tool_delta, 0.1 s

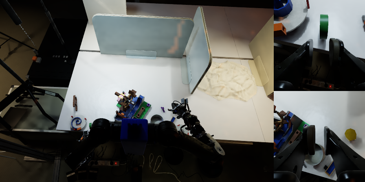R 266 1033 459, -27 58 77, 94 33 8, 15. L -340 1243 333, -13 52 85, 99 0 15, 28. Camera 1278, 1 88 48, 100 -1 0

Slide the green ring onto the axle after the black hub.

R498502498499500501499 L503502503499501500501
